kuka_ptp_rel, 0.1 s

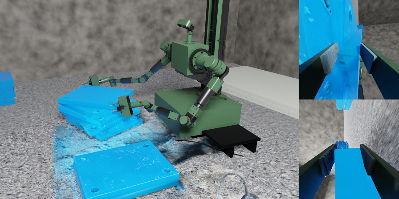R joints 127 -60 -62 -36 86 47 0, 717 -711 219, 97 13 -20, -20 -3 -98, 45. L joints 54 91 -22 -76 18 28 -140, 572 -93 223, 71 -65 -28, 17 -23 96, 42. Camera 938 1742 965, -32 -88 -34, -94 34 0

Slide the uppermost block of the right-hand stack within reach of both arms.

R: PTP_REL {A1 -0.97, A2 -0.24, A3 0.39, A4 -1.22, A5 0.18, A6 -0.37, A7 0.27}
R: GRIP(0.0)
L: PTP_REL {A1 -0.19, A2 -0.24, A3 0.22, A4 0.00, A5 -0.07, A6 -0.29, A7 0.05}
L: GRIP(0.0)
